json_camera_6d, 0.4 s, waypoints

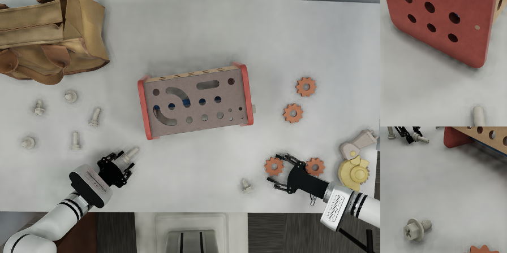R 239 117 862, -73 -32 60, 32 -94 -12, 62. L -181 96 860, 39 -43 82, 64 76 10, 38. Camera 858, 0 13 -99
{"right": {"position": [0.239, 0.117, 0.862], "rotation": [-0.601, -0.105, -0.792, 0.316, -0.942, -0.115], "gripper": 0.062}, "left": {"position": [-0.181, 0.096, 0.860], "rotation": [0.663, -0.487, -0.568, 0.641, 0.762, 0.096], "gripper": 0.038}}

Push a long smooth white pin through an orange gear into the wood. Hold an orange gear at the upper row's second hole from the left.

{"right": {"position": [0.237, 0.114, 0.862], "rotation": [-0.598, -0.102, -0.795, 0.317, -0.941, -0.117], "gripper": 0.050}, "left": {"position": [-0.182, 0.095, 0.860], "rotation": [0.667, -0.484, -0.567, 0.637, 0.765, 0.096], "gripper": 0.024}}
